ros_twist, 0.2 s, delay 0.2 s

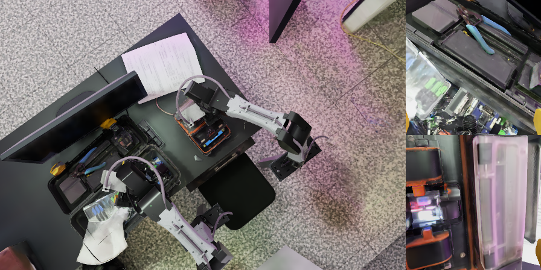R 378 -33 116, 24 18 -95, 97 1 25, 94. L 305 335 259, 47 43 -77, 67 -74 -1, 93. Camera 168 108 1429, 9 -7 -99, -59 -81 0

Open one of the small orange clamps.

right_twist: {linear: {x: -0.001, y: -0.001, z: 0.003}, angular: {x: 0.00, y: 0.00, z: 0.00}}
right_gripper: {position: 0.094}
left_twist: {linear: {x: 0.000, y: 0.000, z: 0.000}, angular: {x: 0.00, y: 0.00, z: 0.00}}
left_gripper: {position: 0.094}
